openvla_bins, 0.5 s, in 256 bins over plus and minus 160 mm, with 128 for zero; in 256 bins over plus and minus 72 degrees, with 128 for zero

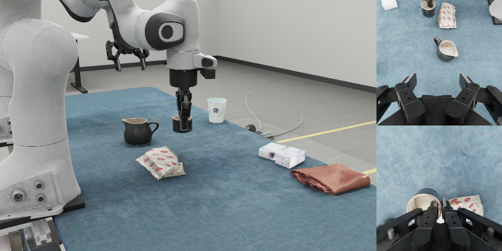R -12 -7 1083, 1 95 31, 14 31 -94, 6. L -190 -193 1305, 22 96 -16, -89 13 -44, 77. Camera 427, 0 -95 -30

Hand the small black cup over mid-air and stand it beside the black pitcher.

64 77 189 128 118 125 0 115 139 138 108 137 121 231
